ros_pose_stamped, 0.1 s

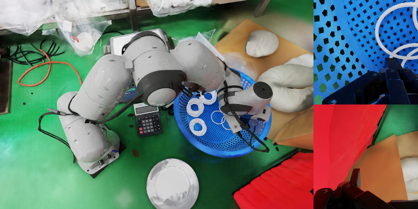R 348 -361 399, 48 -2 -88, -1 100 -3, 89. L 541 -84 30, 5 -11 -99, 44 89 -7, 3. Camera 55 3 963, 26 27 -93, 71 -71 0
right_pose: {position: {x: 0.3482, y: -0.3612, z: 0.3989}, orientation: {x: -0.009, y: 0.969, z: -0.013, w: 0.246}}
right_gripper: {position: 0.0888}
left_pose: {position: {x: 0.5406, y: -0.0844, z: 0.0298}, orientation: {x: 0.225, y: 0.973, z: -0.046, w: 0.036}}
left_gripper: {position: 0.0029}

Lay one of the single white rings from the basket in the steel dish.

left_pose: {position: {x: 0.5403, y: -0.0832, z: 0.0732}, orientation: {x: 0.227, y: 0.972, z: -0.050, w: 0.035}}
left_gripper: {position: 0.0003}
